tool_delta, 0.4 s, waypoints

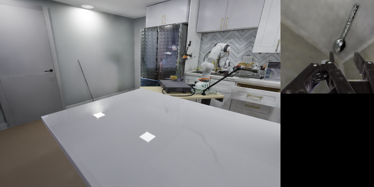R 1442 498 2211, -7 97 -24, 100 6 -5, 39. Camera 404, 0 31 95, 100 0 0

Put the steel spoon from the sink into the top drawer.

R504509496501499504499
